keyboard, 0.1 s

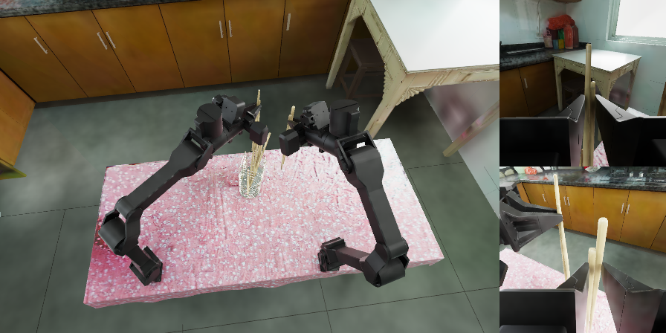R 118 581 452, -53 43 73, 83 7 56, 10. L 16 577 505, 67 10 74, 74 -4 -67, 9. Camera 989, 0 88 47, 100 1 0

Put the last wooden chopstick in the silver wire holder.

R> x10 L> a1 f5 x3
